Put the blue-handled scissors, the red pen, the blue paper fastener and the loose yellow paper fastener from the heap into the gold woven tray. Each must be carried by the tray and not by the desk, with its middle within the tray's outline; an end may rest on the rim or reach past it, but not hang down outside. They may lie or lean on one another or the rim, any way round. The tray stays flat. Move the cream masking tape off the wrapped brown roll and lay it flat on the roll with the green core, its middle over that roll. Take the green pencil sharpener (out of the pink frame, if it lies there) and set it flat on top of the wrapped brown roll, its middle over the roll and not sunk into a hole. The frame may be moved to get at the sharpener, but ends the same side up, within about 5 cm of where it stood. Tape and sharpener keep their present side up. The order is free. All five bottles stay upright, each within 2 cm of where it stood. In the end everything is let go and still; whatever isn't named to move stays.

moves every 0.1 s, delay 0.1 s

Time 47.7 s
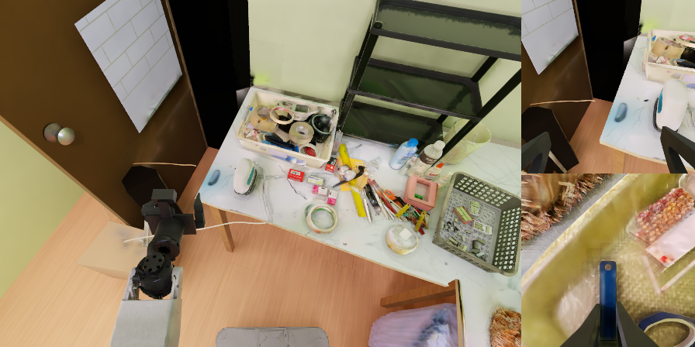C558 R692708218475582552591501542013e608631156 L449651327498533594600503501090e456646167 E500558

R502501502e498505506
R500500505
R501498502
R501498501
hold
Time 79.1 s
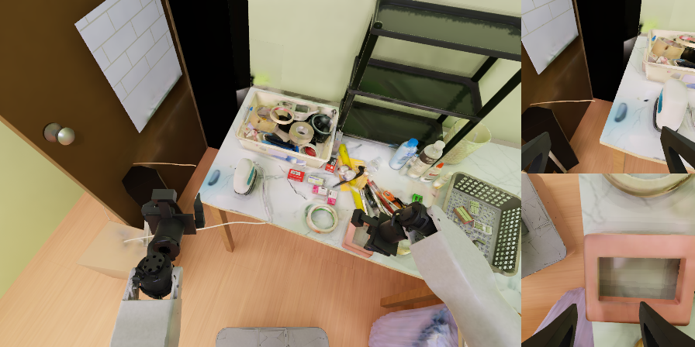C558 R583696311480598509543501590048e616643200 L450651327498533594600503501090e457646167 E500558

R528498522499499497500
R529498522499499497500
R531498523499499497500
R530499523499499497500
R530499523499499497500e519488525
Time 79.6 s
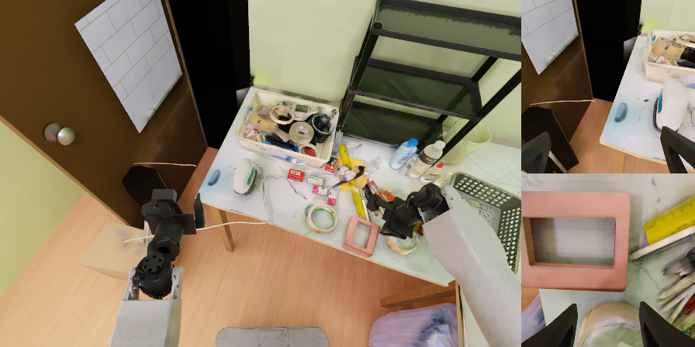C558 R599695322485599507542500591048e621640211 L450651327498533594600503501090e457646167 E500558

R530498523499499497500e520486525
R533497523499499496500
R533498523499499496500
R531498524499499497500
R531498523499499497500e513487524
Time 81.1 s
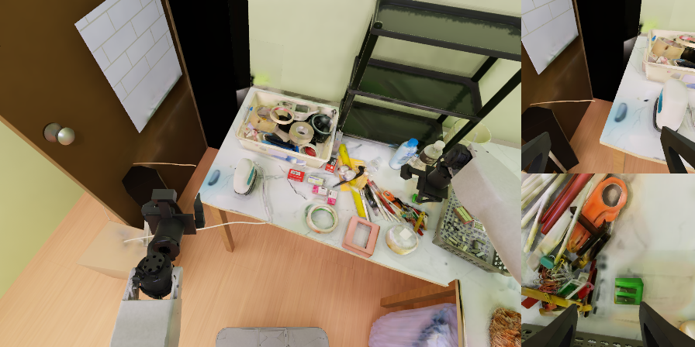C558 R635698348497600501538500593048e631628240 L449651327498533594600503501090e457646167 E500558

R508507506
R504505506
R503505505500499499500
R504505505
R504505505
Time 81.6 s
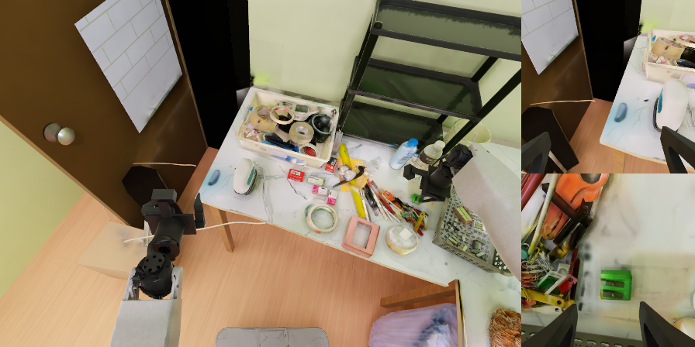C558 R639701350499600501538500593048e630627243 L449651327498533594600503501090e457646167 E500558

R504504505
R502502503
R499501502
hold
hold
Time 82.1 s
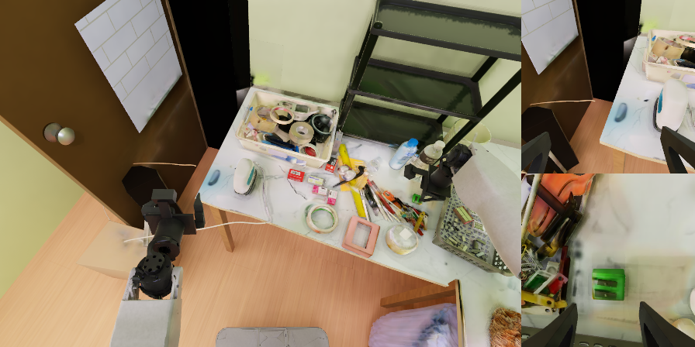C558 R640702351499600501537500593048e629627245 L449651327498533594600503501090e457646167 E500558

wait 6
R501507500
R501512500499501499500
R500514499
R498512500
R499509501500501500500
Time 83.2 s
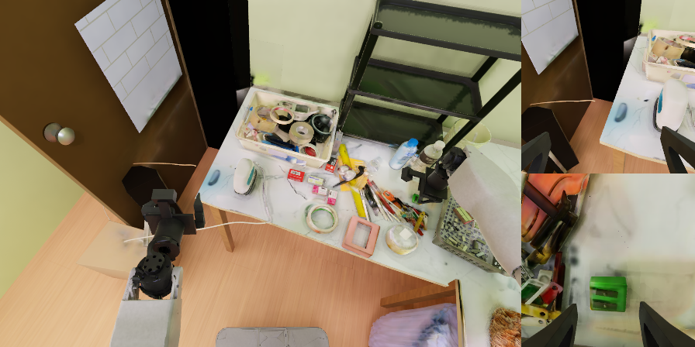C558 R640707351500600500538500593048e627628246 L449651327498533594600503501090e457646167 E500558

R501507501
R501506501
R500507500500501500500
R500507500
R499504500
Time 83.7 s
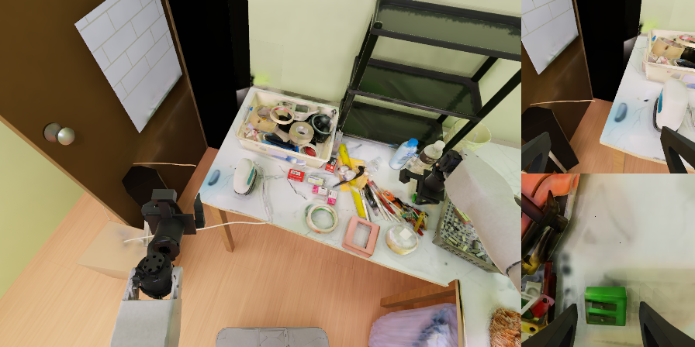C558 R641710351500600500539500592048e626629247 L449651327498533594600503501090e457646167 E500558

hold
hold
hold
R500500500500501500460
R501500500500501500460
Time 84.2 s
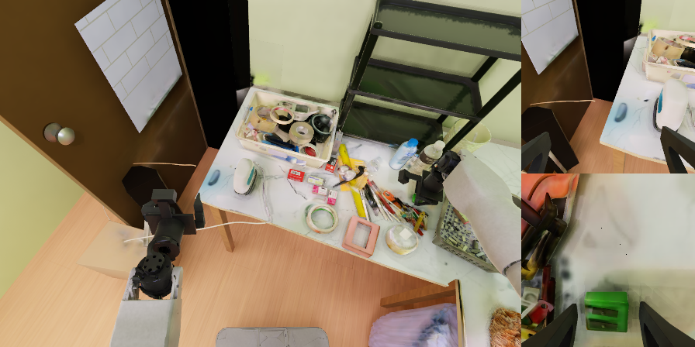C558 R641711351500600500539500592034e625629248 L449651327498533594600503501090e457646167 E500558

R500500500500500500466
R500500499500500500470
R500500500500500500470
R501500499500500500470
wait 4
R499486499
R498473498
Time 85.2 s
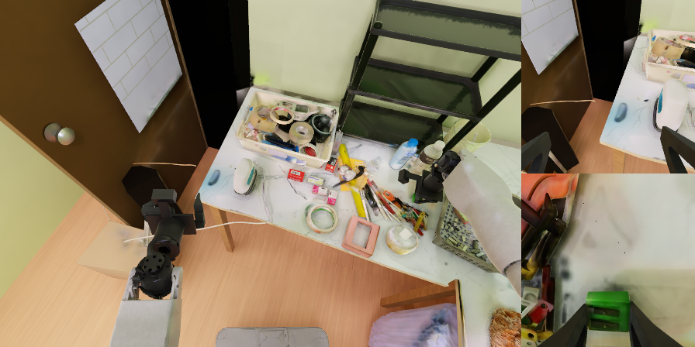C558 R639710351500600500539500592031e627629246 L449651327498533594600503501090e457646167 E500558

R494469491
R495472483
R490480474
R485487471
R482493469
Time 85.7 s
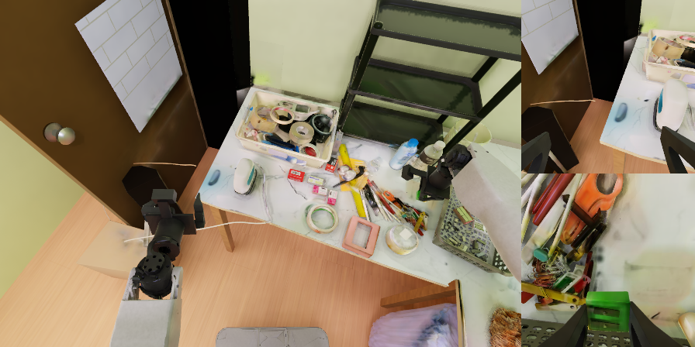C558 R635697346501600501539499592031e632627238 L449651327498533594600503501090e457646167 E500558

R481497468
R481499467e515495471
R480501466e515493472
R486498469
R484500468
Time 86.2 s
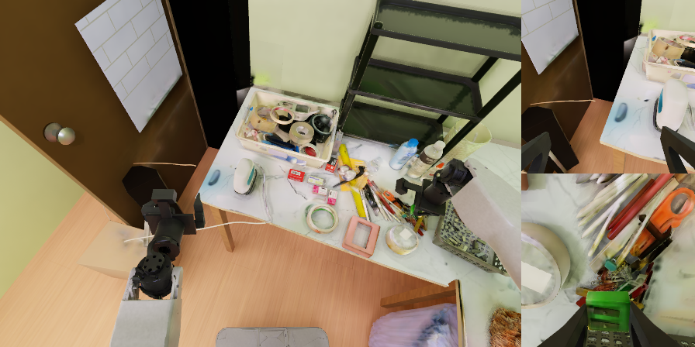C558 R625694332500600500539500592031e638627225 L449651327498533594600503501090e457646167 E500558

R481502467
R482502470
R484502474
R492501484
R497506491
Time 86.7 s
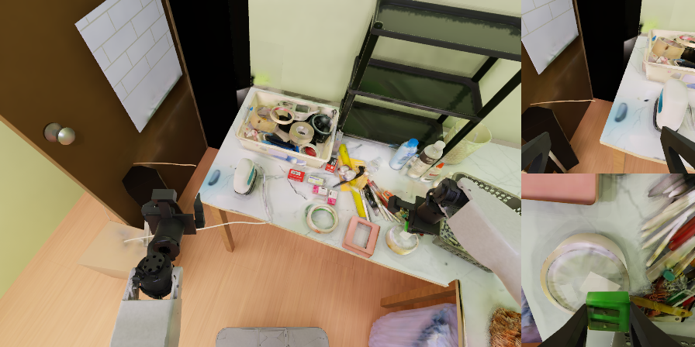C558 R616695318500600500538500592031e640626214 L450651327498533594600503501090e457646167 E500558

R498510493
R497511494
R497511494
R496510494
R498508495
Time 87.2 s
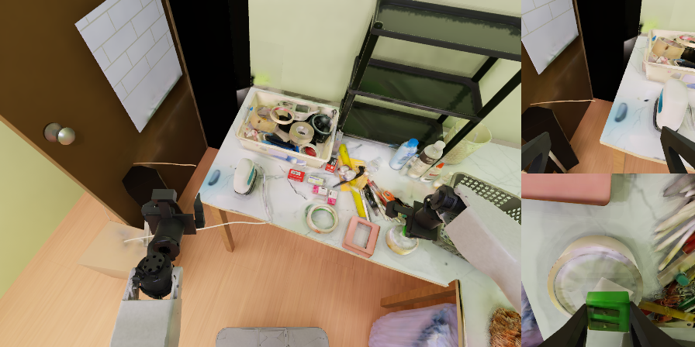C558 R615698316500600501538499592031e639627212 L450651327498533594600503501090e457646167 E500558

R498508495e491508494
R498509495e490509494
R495510494
R497505496
R500502498
